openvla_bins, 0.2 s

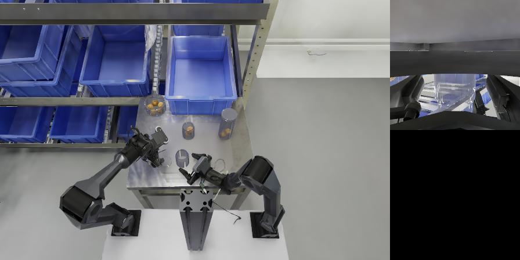R -32 156 1050, -77 -33 55, -61 66 -44, 78. L -186 97 998, 5 19 98, -56 -81 18, 78. Camera 1004, 0 -55 -84

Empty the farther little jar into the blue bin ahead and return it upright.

158 111 130 131 139 138 255 128 128 128 128 128 128 254
